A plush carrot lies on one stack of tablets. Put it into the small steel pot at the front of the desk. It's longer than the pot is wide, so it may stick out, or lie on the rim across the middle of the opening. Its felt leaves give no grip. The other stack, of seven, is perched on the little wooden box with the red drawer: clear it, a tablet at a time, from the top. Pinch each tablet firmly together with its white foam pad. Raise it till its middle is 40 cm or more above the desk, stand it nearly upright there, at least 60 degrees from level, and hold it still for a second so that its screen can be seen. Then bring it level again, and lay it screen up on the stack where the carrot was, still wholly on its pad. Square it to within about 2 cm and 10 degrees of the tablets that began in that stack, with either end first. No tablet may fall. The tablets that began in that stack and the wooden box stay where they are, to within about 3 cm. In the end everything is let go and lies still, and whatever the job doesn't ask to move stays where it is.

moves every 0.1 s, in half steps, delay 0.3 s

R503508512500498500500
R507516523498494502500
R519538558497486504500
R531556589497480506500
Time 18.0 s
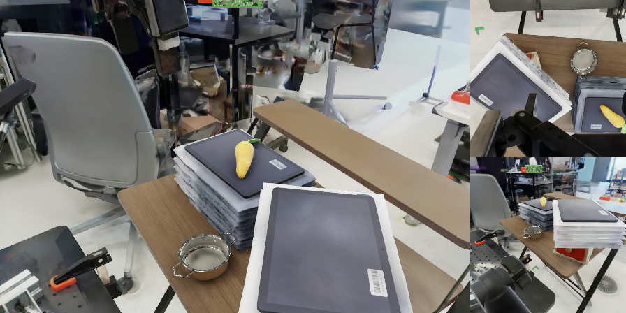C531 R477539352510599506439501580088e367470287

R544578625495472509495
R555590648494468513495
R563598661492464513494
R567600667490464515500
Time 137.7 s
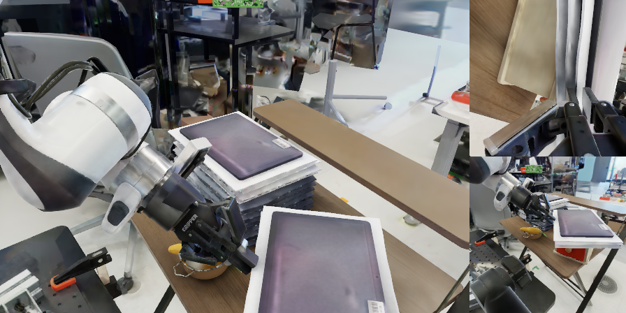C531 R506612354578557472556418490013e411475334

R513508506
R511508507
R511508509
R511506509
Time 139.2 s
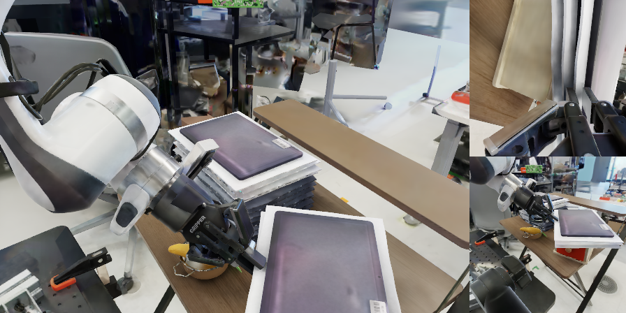C531 R509613354578557473557418491013e412476335

R500504502
R500504502
R500504502500498500487
R500502502500498500487
R502498500500500500490
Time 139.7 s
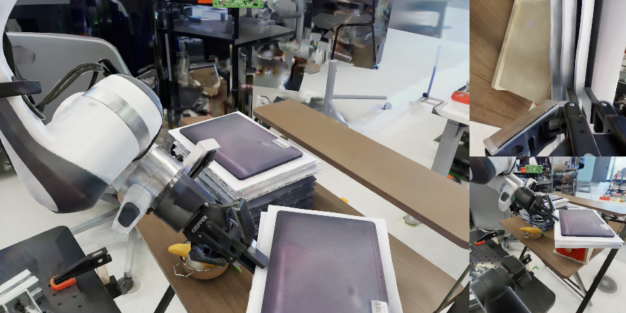C531 R509613354578557473557418491013e412476335

R500496500500500498492
R488490498498502488492
R475484497497504476492
R457482493493506461492
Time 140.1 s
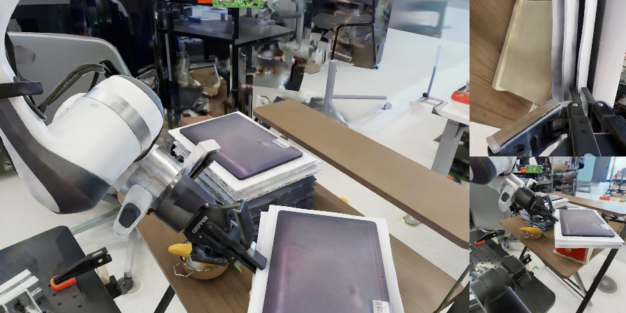C531 R510613354578557473557418491008e412476336

R438482490490510449493
R424486487487510445493
R417490482487512445494
R423492480488514451495
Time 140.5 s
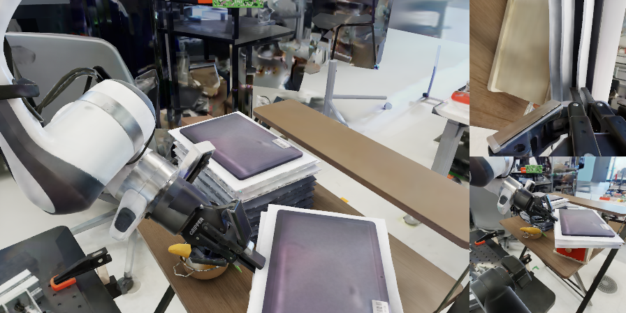C531 R508612354584546470546412491006e410478341

R428492475490516455495
R442494475492514467496
R455498477495512476496
R467498480496510486496
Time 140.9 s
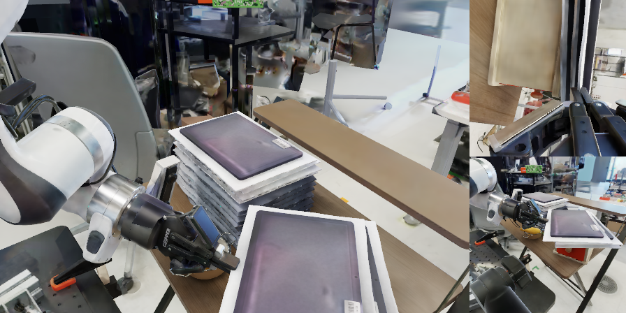C531 R498613354591524465524403495004e406484352

R473496481497508492496
R473494481499508494496
R473494481499508496496
R473494481499508496496
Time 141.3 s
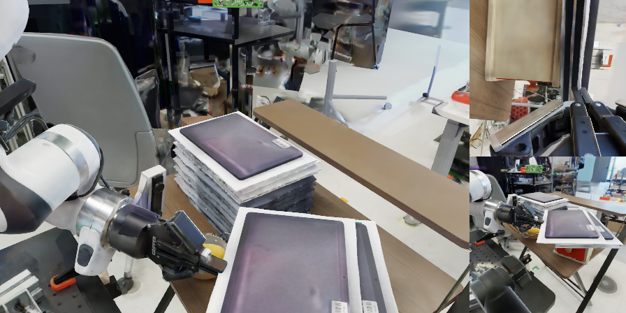C531 R496613353592516463515401496003e404489358

R473494481499508496496
R475494481499506496496
R482496484
R488496487
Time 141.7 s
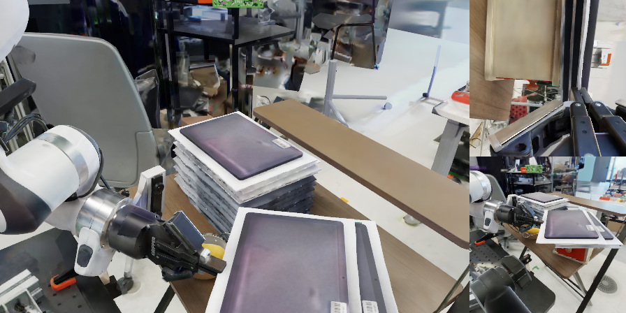C531 R495613353591515462514401496003e403489359

R491498489
R493498489
R495498491
R497498492
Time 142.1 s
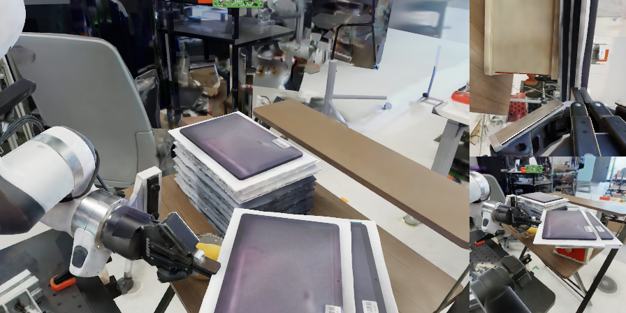C531 R493613352591514461513401496003e403489359

R497498494
R499498496
R499498496
R503496496500502502540
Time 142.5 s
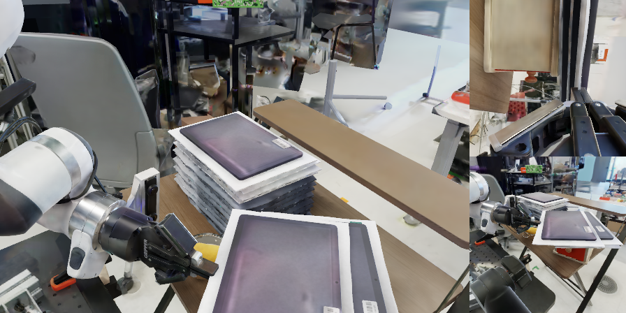C531 R493613352591513461513401496003e403489360

R509492493500502502540
R515494494500498502538
R525494505500494502529
R543496509502486500519
R558498511502478500510
